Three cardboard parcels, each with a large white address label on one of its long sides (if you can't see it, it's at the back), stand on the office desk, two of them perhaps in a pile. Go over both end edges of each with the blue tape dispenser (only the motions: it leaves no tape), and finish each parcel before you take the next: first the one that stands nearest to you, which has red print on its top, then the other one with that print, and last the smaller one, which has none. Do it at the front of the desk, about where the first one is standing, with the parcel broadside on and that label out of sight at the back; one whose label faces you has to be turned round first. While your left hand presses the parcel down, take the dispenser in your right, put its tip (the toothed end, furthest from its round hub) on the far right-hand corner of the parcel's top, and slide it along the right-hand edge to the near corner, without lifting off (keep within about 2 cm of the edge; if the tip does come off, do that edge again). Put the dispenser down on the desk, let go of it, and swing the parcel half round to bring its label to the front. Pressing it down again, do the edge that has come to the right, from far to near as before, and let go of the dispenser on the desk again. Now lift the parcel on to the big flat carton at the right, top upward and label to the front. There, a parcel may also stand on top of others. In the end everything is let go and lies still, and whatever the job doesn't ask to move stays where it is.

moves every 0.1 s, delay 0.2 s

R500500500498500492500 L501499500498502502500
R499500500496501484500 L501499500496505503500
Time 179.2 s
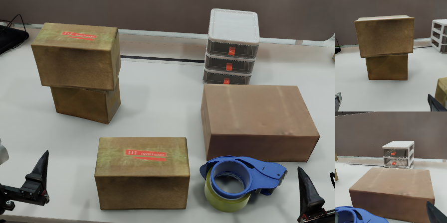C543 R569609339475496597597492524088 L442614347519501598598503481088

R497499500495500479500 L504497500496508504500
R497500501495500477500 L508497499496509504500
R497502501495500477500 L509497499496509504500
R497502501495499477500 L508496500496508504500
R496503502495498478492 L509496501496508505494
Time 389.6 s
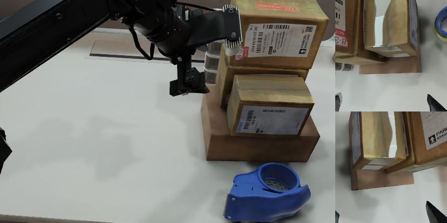C543 R592593373441568543500446584087 L521593376558575531500538408087

hold
hold
hold
hold
hold
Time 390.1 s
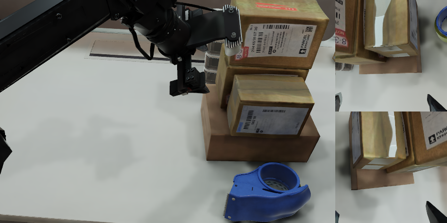C543 R593593373441568543500446584087 L521593376558575531500538408087

hold
hold
hold
hold
hold
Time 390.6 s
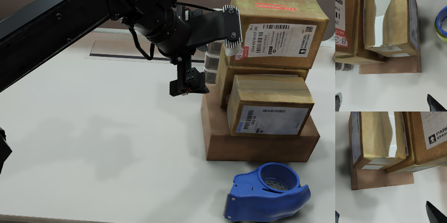C543 R593593373441568543500446584087 L521593376558575531500538408087

done
